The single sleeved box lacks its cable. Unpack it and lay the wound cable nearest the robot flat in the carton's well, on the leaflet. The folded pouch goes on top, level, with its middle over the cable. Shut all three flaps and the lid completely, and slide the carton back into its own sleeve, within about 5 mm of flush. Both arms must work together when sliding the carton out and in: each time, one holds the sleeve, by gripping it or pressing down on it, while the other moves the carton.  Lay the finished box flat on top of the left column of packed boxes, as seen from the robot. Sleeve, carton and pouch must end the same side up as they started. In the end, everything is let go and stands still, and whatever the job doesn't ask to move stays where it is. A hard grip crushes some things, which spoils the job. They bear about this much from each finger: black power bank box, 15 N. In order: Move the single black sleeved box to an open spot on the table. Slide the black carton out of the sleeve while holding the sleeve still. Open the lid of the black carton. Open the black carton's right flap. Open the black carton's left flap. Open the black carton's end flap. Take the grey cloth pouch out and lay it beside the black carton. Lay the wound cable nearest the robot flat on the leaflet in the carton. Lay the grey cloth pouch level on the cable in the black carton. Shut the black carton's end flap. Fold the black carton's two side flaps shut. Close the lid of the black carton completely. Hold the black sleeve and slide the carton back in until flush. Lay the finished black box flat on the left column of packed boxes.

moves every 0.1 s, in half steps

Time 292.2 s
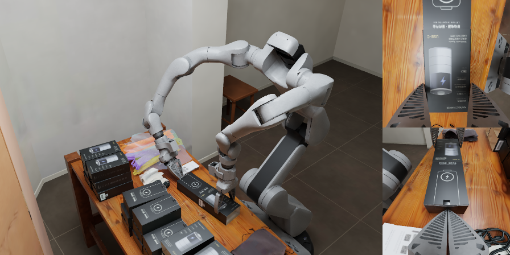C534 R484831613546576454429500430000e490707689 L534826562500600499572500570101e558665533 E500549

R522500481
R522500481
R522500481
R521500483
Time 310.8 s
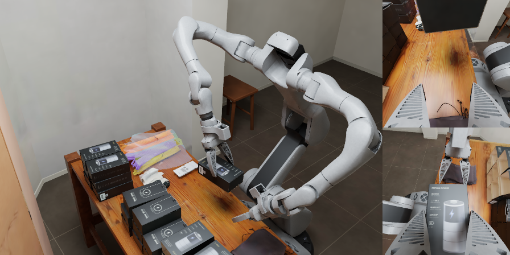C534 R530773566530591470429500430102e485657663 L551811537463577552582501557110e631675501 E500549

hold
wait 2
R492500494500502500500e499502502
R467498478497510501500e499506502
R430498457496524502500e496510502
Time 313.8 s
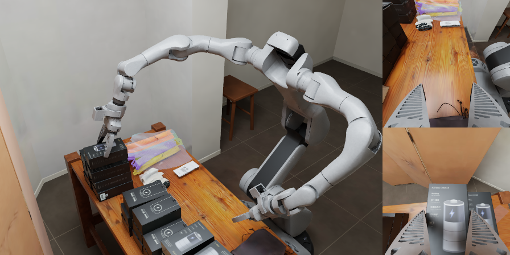C534 R391773602463591480454501589102e482681667 L551811537463577552582501557110e631675501 E500549

R495502504
hold
hold
hold
R500506500
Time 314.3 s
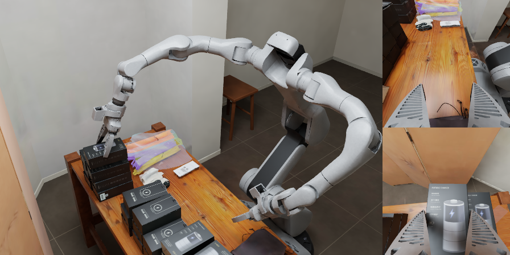C534 R390773602463591480454501589102e482681667 L551811537463577552582501557110e631675501 E500549

R500510500
R502512501
R502510501
R502510501
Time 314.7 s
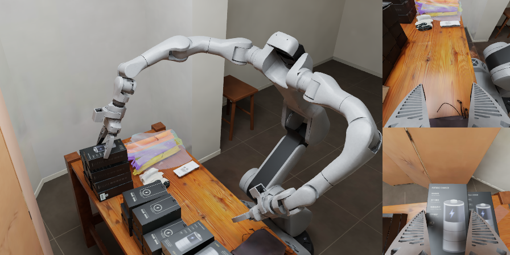C534 R391775602463591480454501589102e482682667 L551811537463577552582501557110e631675501 E500549

R502510501
R502510501
R501508503
R501508503
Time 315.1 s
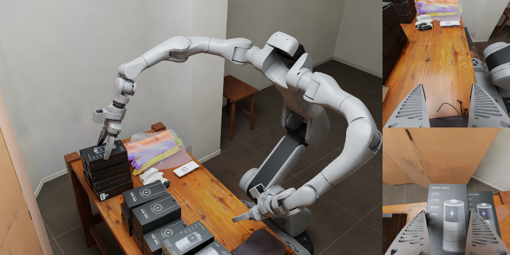C534 R391776602463591480454501589102e482682667 L551811537463577552582501557110e631675501 E500549

R501508503
R501508503
R501508503
R501508503
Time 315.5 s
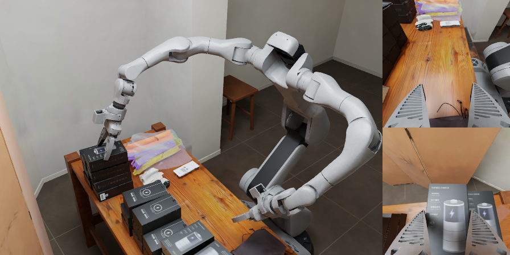C534 R391777602463591480454501589102e482683667 L551811537463577552582501557110e631675501 E500549

R501508503
R501506503
R501506503
R501508503
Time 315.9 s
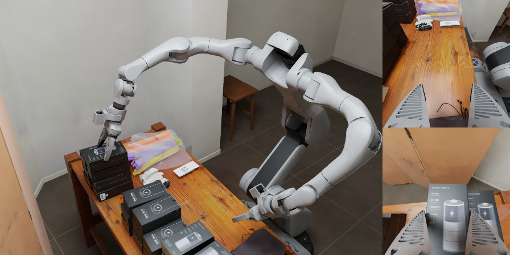C534 R391778602463591480454501589102e482683667 L551811537463577552582501557110e631675501 E500549

R501508503
R501506503502500501514
R501504503
R502504504503500499496
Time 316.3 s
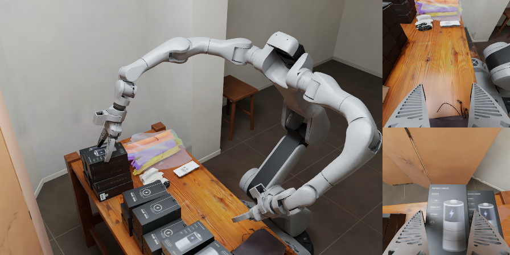C534 R390778602462590480454500589111e482684667 L551811537463577552582501557110e631675501 E500549

R501502503501500498495
R502504504501500498495
R502504504
R502504504
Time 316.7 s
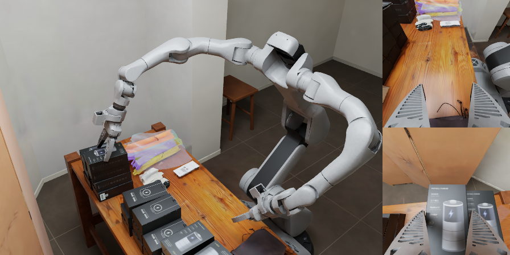C534 R390778602463591480454500589104e482684667 L551811537463577552582501557110e631675501 E500549

hold
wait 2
R500500500500500500506
R500500500500500500506
hold
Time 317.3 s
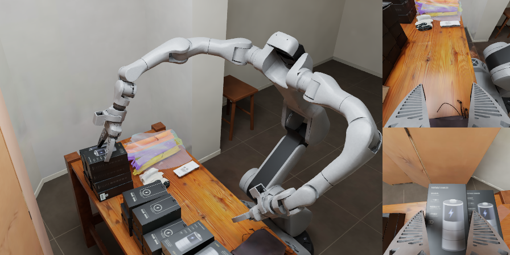C534 R391779602463591481454500589108e482683667 L551811537463577552582501557110e631675501 E500549

hold
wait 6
R505488503500500500505
R508478506500500500505
R509468504
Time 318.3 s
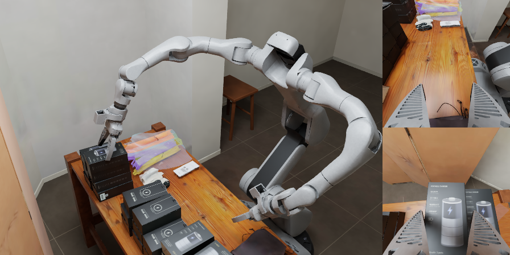C534 R392777604463591481454499589112e482682669 L551811537463577552582501557110e631675501 E500549

R507476500
R506474499
R508470498
R510464500
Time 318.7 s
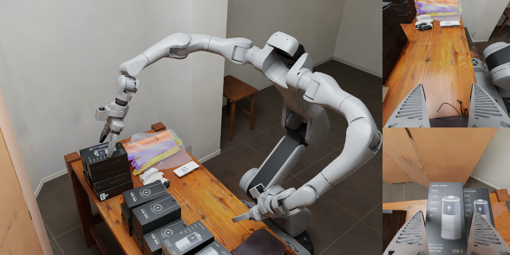C534 R394773605463591482454499589113e482680672 L551811537463577552582501557110e631675501 E500549

R510464500
R507472497
R507472497
R508470498
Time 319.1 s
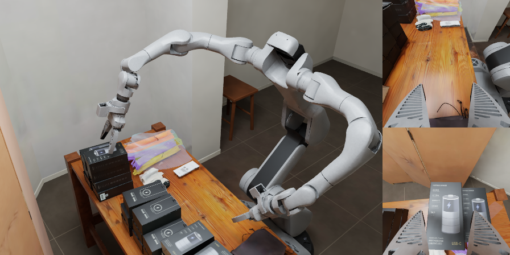C534 R395769606463591482454499589113e482677675 L551811537463577552582501557110e631675501 E500549

R510464500
R510464500
R507472497
R502484494
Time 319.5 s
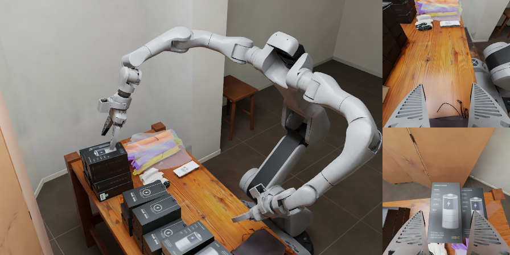C534 R397764607463591482454499589113e483675677 L551811537463577552582501557110e631675501 E500549

R500490493
R500492493
R500492493
R499492494
R499494497
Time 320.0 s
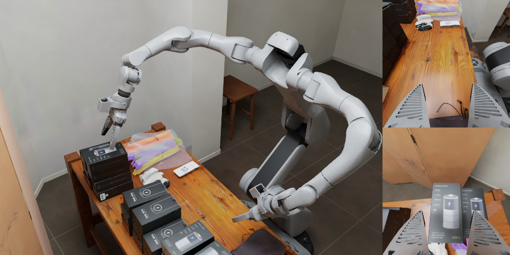C534 R397763606463591481454500589113e483675677 L551811537463577552582501557110e631675501 E500549

R499496497
hold
hold
hold
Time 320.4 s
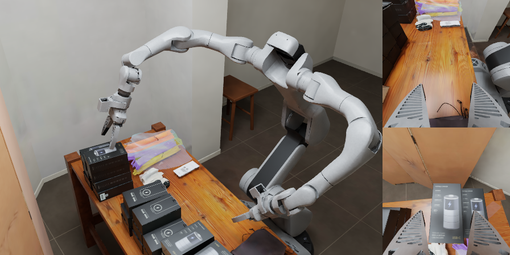C534 R397763606463591481454500589113e483675677 L551811537463577552582501557110e631675501 E500549

hold
hold
hold
hold
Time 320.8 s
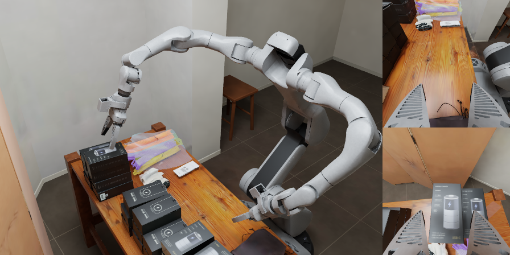C534 R397763606463591481454500589113e483675677 L551811537463577552582501557110e631675501 E500549

hold
hold
hold
hold
